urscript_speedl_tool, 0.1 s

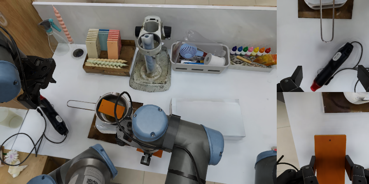R -18 678 119, -3 100 1, 28 0 96, 48. L -358 538 278, 1 100 0, -14 0 -99, 87. Camera 750, -8 89 45, 100 9 0

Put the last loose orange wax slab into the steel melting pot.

speedl(in_tool([0.144, 0.065, -0.205, 0.01, 0.34, 0.00]), a=5) # right
rq_move(231) # right
speedl(in_tool([0.000, 0.000, 0.000, 0.00, 0.00, 0.00]), a=5) # left
rq_move(0) # left
